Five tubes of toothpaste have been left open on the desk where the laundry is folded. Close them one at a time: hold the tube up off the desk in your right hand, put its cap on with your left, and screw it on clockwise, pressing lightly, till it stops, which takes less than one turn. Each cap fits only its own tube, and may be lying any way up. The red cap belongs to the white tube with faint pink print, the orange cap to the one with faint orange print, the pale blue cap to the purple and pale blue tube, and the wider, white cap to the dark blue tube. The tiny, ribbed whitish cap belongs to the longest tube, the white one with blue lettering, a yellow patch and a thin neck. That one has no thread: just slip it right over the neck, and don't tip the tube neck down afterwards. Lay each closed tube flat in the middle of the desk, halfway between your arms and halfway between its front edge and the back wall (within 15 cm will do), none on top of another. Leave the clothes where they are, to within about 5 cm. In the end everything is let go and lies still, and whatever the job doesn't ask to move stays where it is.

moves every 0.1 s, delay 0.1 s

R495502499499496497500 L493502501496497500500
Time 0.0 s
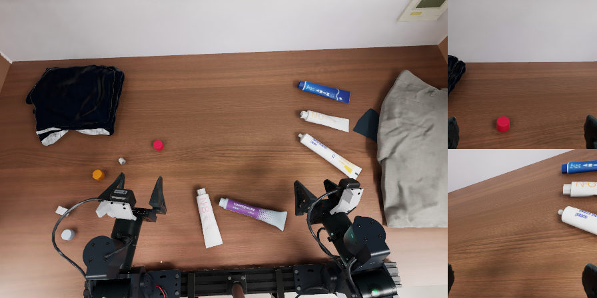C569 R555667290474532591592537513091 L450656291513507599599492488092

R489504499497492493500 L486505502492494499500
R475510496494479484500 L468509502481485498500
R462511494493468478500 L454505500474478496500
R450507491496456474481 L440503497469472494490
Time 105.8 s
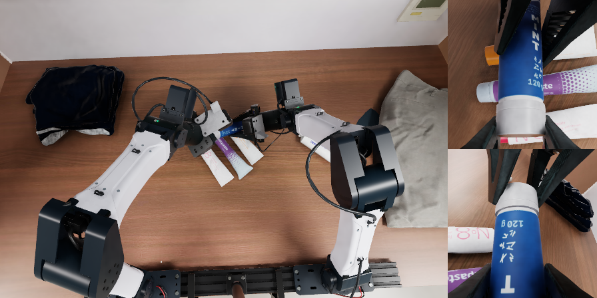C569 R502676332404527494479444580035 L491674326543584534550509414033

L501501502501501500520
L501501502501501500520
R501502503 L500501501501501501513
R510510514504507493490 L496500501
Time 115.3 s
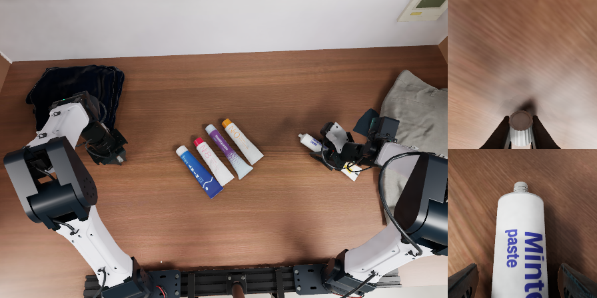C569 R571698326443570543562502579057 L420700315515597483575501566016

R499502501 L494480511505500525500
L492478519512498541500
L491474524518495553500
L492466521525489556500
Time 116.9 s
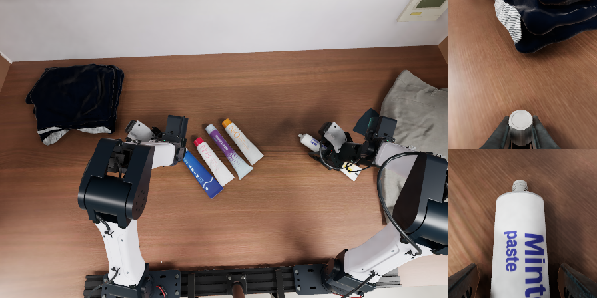C569 R571699326444571543563502578057 L426700332417544536540501592016

L496503489499499503500
L496503489498499503500
L497503489497499503500
L497503489497499503500
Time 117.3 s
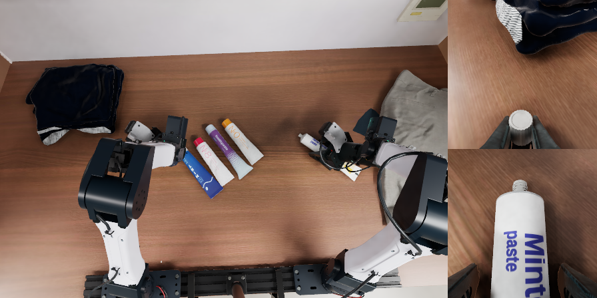C569 R571699326444571543563502578057 L425700332417543536539500592016

L498503491498499502500
L499503493
L500502496
L501502498
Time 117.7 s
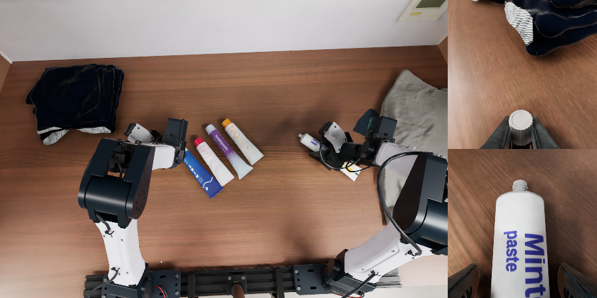C569 R571699326444571543563502578057 L424700330415541534538502592016

L501502499
L501502500
L501502499
L501502500
L501502500
L501502500
L501502500
L501502500
L501502500
L501502500
hold
R500500501501500500460 L501500500500501500522
R500500500501500500460 L501500500500501500522
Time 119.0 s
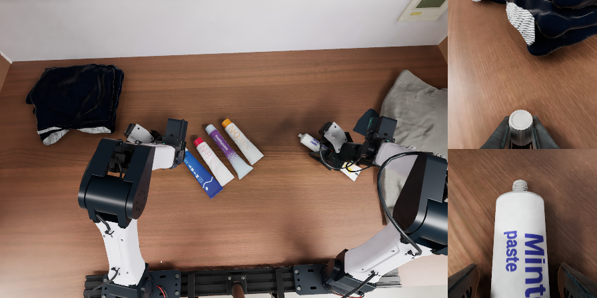C569 R571699326444571543563502578047 L424700330415540534538502593020

R500500500500500500477 L501500501500501499513
R499500499499500500483 L503500504
R500495499500500500484 L504496504
R500491499500500500484 L505492504
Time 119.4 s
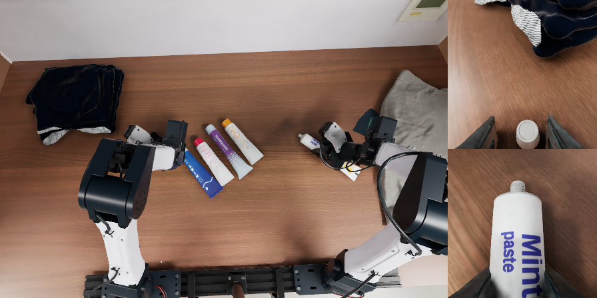C569 R571699326445571543563501578030 L424700329414539533537504593037

R488472507508493502490 L505473506498501491500
R476453516516487503490 L504455509496501485500
R455434526532475507490 L500440512496499469508
R441419535546467510490 L495427517498495457508
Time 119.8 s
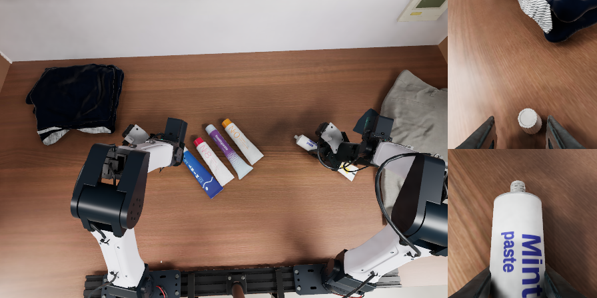C569 R566696326440568541556501583030 L425697323419553525540519589039

R431412529554460514490 L495444518499489446509
R426410515556457516490 L504471521498487440506
R436427502550460516490 L514510523497488441500
R447444494544465515490 L519534528496489444500
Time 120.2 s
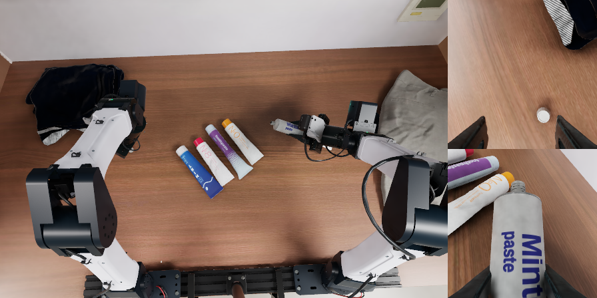C569 R544678333417540539524462589030 L421683323455589505534512593050

R469466494530477510490 L518533525498493458500
R486486495516487507490 L514517522502495471500
R496494498507494504490 L508496522506498485500
R499495500504497502490 L501487522508499494500
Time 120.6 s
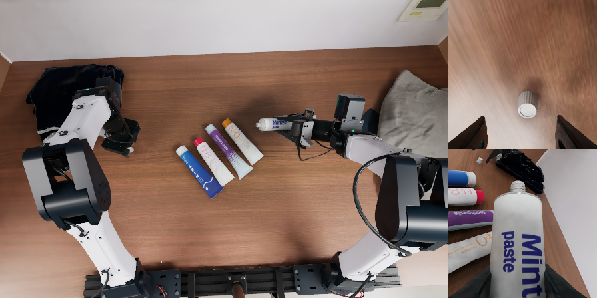C569 R534669332406522528509438578030 L426696325497600492528508596050

R500494500503498502490 L496488519507500499500
R500495501502499502490 L493490516506500502500
R500495501 L491490515506500503500
R501496500 L490490515505499504500
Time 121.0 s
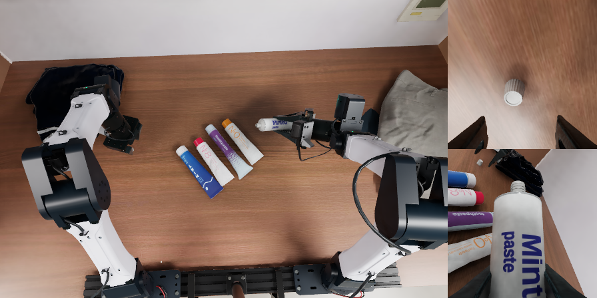C569 R534669332406520527508436576030 L428695327503600494528504596050

R501497500 L492491511504499503500
R501498501 L493495507503499503500
R501498501 L495499502
R501499501 L495499500
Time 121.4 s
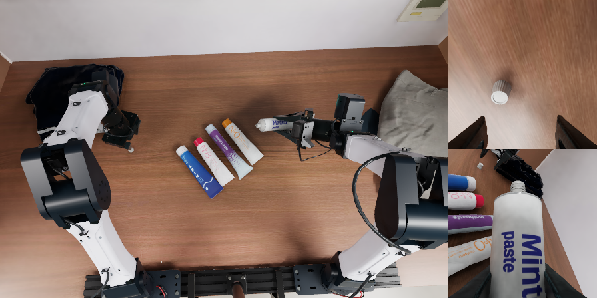C569 R534668332405519526509436577030 L428693329502600498528502596050

R501499501 L496499501
L497499501
L498499501
hold
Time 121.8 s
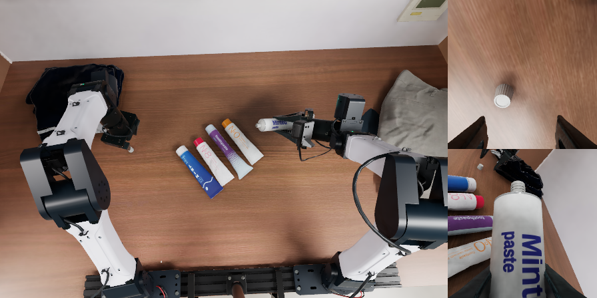C569 R534668332405519526509437577030 L427693329501600497528502596050

hold
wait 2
L499497495
L497494489
L497507486
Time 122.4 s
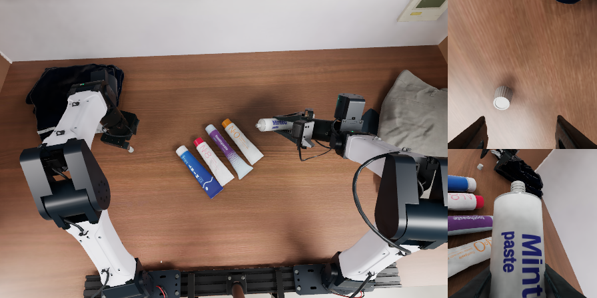C569 R534668332405519526509437577030 L426693329500600498528502596050

L498519485
L501521487
L503518488498502499500
L503512490498502499500
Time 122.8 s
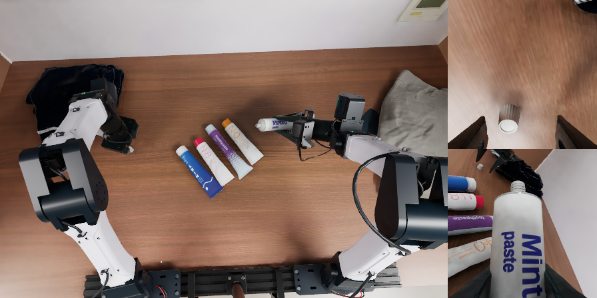C569 R534668332405519526509437577030 L425698328500600500526500596050

L503509490497502499500
L503508489497502499500
L503507489497502499500
L503507489497501499500
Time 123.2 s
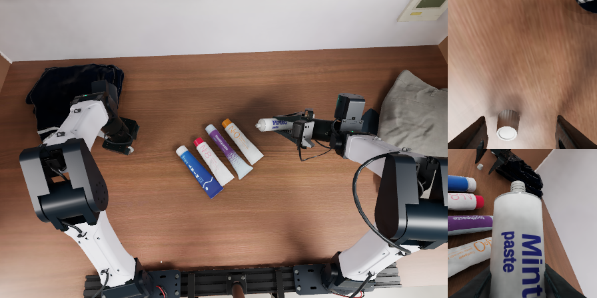C569 R534668332405519526509437577030 L425700328500600501527499596050

L503506490497501499500
L503505490497501499500
L502503493
L501501496
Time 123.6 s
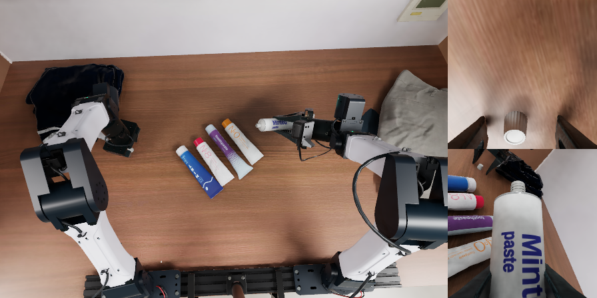C569 R534668332405519526509437577030 L425701326500600499527501596050

L501501497
L501500497
L501500497
L501500497
L501501497
L501500498
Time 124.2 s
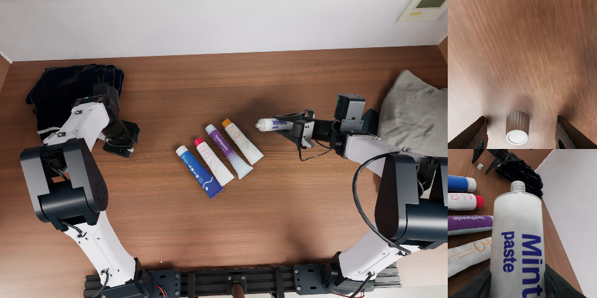C569 R534668332405519526509437577030 L425701326500600499528501596050

hold
hold
hold
L501501500500500500460
L501500500500500500460
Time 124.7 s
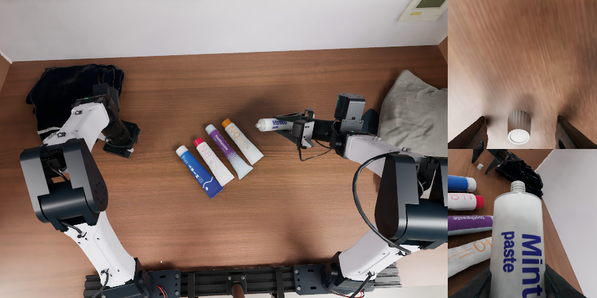C569 R534668332405519526509437577030 L425701326500600499528501596040

L500500500500500500481
L500500501500500500494
L500500501500500500494
L500500501500500500495
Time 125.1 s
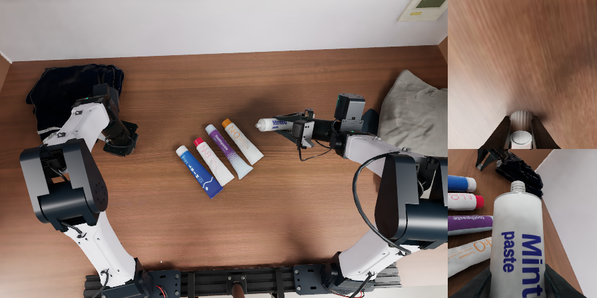C569 R534668332405519526509437577030 L425701325501600498528501596016

L500500501500500500504
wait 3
L500496502
L500492502
L513480509505507497500
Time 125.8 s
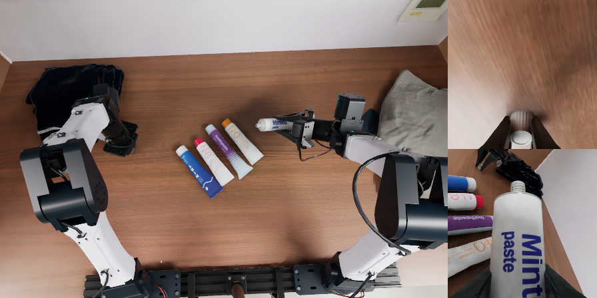C569 R534668332405519526509437577030 L425701324501600497528503596016

L526469520512513494500
L547461532522524490500
L569454539529534486500
L584454535532541483500
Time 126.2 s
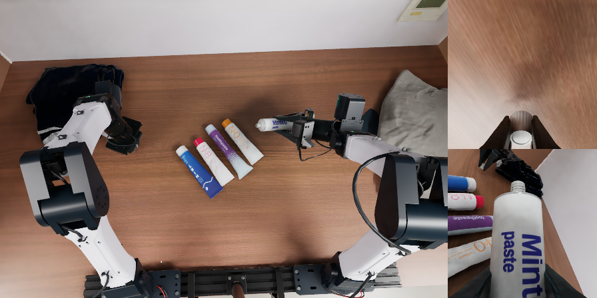C569 R534668332405519526509437577030 L432696329506600507540491591016

L588458524530543482500
L588459513530545483500
L589455507531545483500
L589449498533546484500
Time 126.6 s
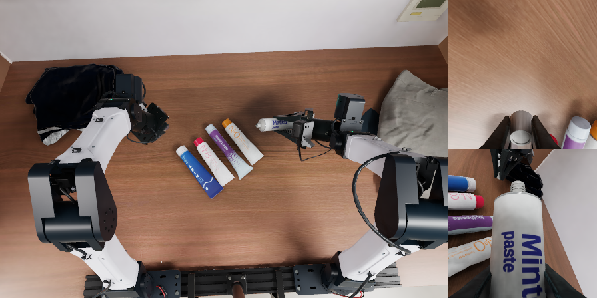C569 R534668332405519526509437577030 L457686338529591531568458559016

L588445492534546484500
L585444482535546485500
L583443475536546485500
L580444465536546486500
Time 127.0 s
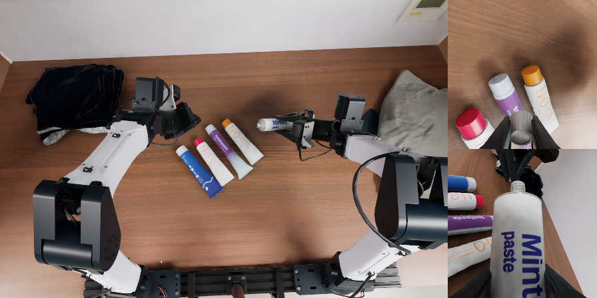C569 R534668332405519526509437577030 L486671336561569540575434500016

L579445459536545486500
L570458464530537488500
L561470472523529490500
L541484482513518493500
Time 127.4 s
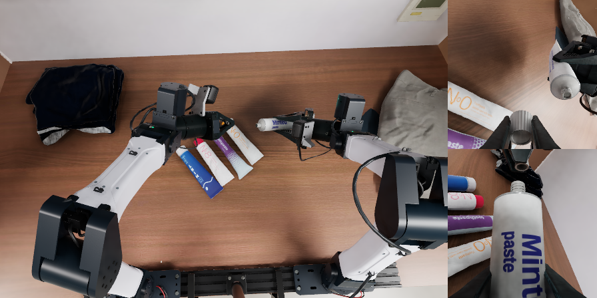C569 R534668332405519526509437577030 L506661329580550533560434455016

L526492489506511496500
L513498493502506497500
L509499495501504498500
L508499496501504498500
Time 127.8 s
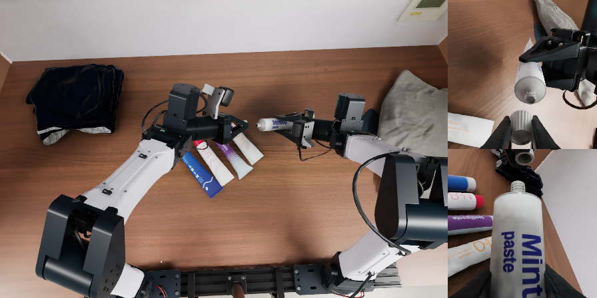C569 R534668332405519526509436577030 L513658326584545530553436445016

L508500495501504498500
L508500495501504498500
L508500495500504498500
L506500495500504499500
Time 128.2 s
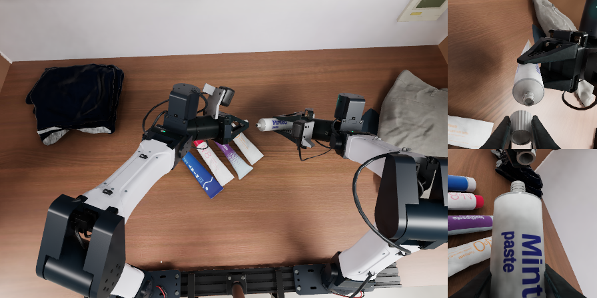C569 R534668332405519526509436577030 L514658326585544529552436444016

L504500497
L502499499
hold
hold
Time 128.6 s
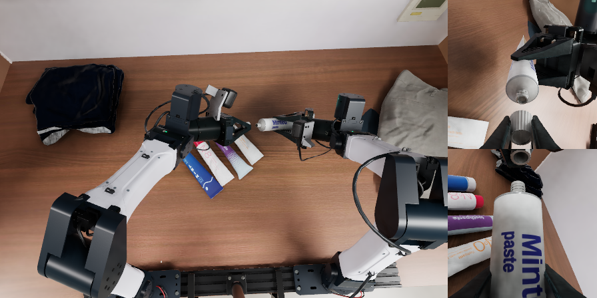C569 R534668332405519526509436577030 L515658325586543527550435443016

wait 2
L500498501
L500498501
L500498501
L500498501
L500498501
L500498501
L500498501
L500498501
L500498501
L500498501
L500498501
L500498501
L503500501
L505502500499500501500
L509505501
L511507503
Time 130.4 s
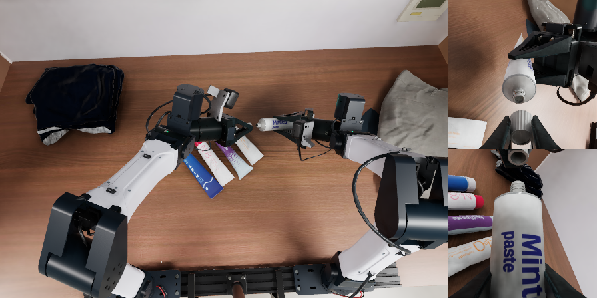C569 R534668332405519526509436577030 L516658324586544525550435442016

L508507504
L505504506
L502501506
L501499506
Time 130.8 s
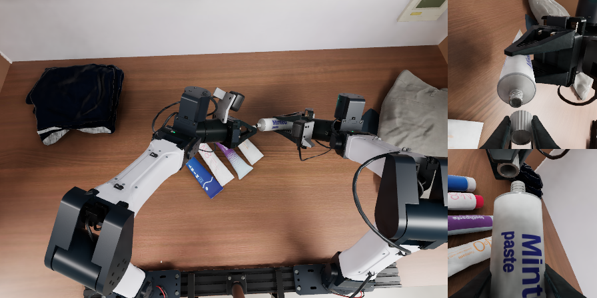C569 R534668332405519526509436577030 L519661324586545524549435442016

L500499505
L500500505
L500500505
L499499505
L499500504
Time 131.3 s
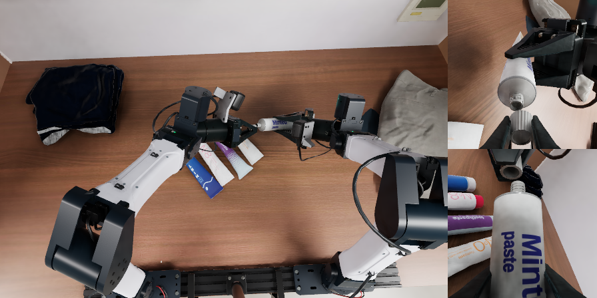C569 R534668332405519526509436577030 L519660324586545525550435442016

L500500503
L500500502
hold
hold
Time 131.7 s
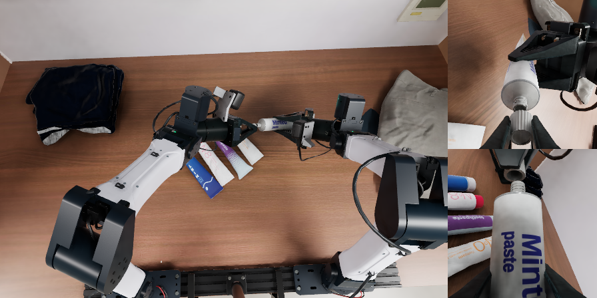C569 R534668332405519526509436577030 L519661325586545526551435443016

hold
L501500500500501500500
L502500501
L502500501
L502502499
L501502498
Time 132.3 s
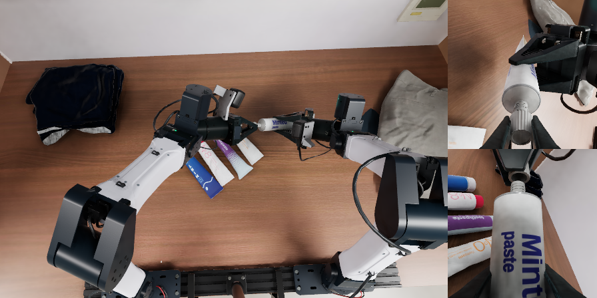C569 R534668332405519526509436577030 L519660326586544526551436443016

L501501498
L501501498
L501501498
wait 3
L501501499
L501502500
L501502500
L501501500
L503500501
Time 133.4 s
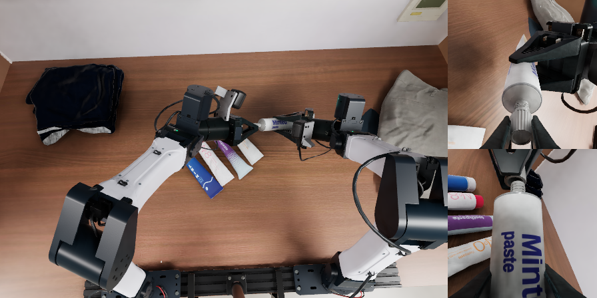C569 R534668332405519526509436577030 L520661326586545525551435443016

L505501501
L506502502
L507502503
L509502503
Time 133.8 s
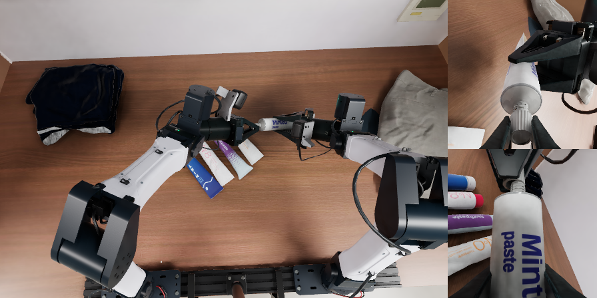C569 R534668332406519527509436577030 L521662326586545525550435443016

L510503503
R499499499 L507503501
L504502500
R499499499 L502501499
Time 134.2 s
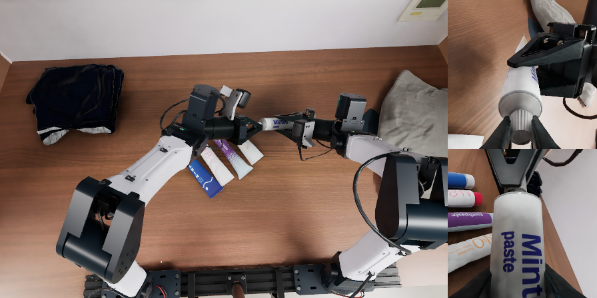C569 R534668332406519527509436577030 L523662327586545525550436443016

L502501500
L502501500
hold
hold
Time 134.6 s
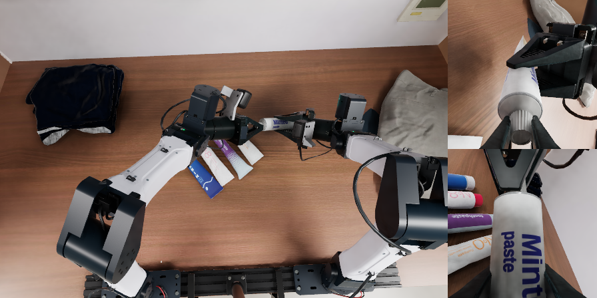C569 R534668332406519527509436577030 L523662327586545525550435443016

hold
hold
L500501500499500500523
L500501500499500500523
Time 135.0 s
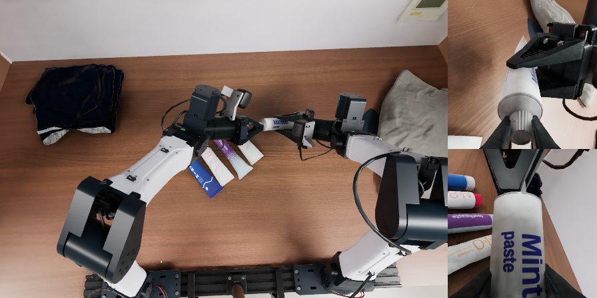C569 R534668332406519527509436577030 L524663327586545525550435443021

L499500500499500500513
L498498501
L498498501
L499498501
L495496500
L492495499
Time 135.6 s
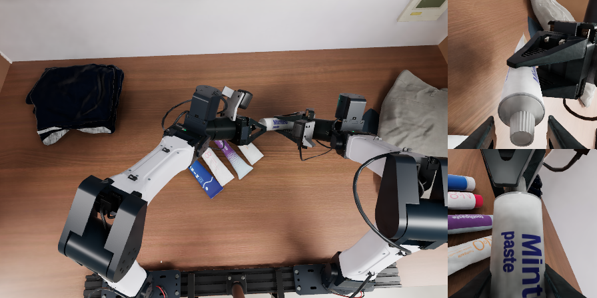C569 R534668332405519527509436577030 L524663326586545524550435443038

L485491496
L479485493
L477481493503501498500
L480479491505502498500
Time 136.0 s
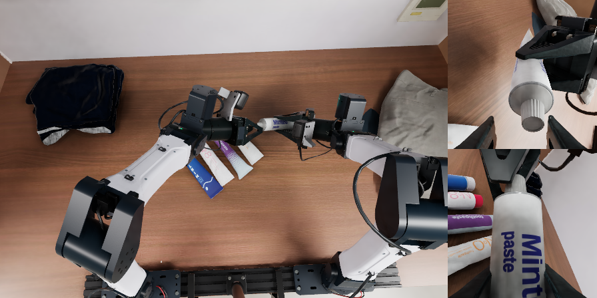C569 R534668332405519527509436577030 L520662327585546525552434446038

L488488489503502499500
L492495489
L494500490
L494499490
